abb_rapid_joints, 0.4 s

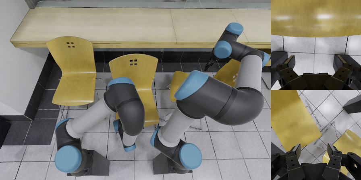R joints -216 -78 90 -101 -90 99, 536 -526 253, -1 1 -100, -70 71 1, 56. L joints -250 -36 131 -185 -91 -73, 258 -35 -222, -2 1 -100, 5 -100 -1, 85. Camera -81 -11 988, 51 -3 -86, -2 -100 2
T_ROB_R: MoveAbsJ [-216.0,-78.5,90.4,-101.4,-90.0,99.3], vmax, fine, tool0;
T_ROB_R: g_MoveTo 55.9;
T_ROB_L: MoveAbsJ [-250.3,-35.9,131.4,-184.8,-91.0,-73.3], vmax, fine, tool0;
T_ROB_L: g_MoveTo 84.9;

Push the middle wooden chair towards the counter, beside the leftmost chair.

T_ROB_R: MoveAbsJ [-216.1,-78.5,90.4,-101.3,-89.9,99.2], vmax, fine, tool0;
T_ROB_R: g_MoveTo 56.1;
T_ROB_L: MoveAbsJ [-250.4,-29.9,129.4,-188.7,-91.3,-73.4], vmax, fine, tool0;
T_ROB_L: g_MoveTo 85.0;
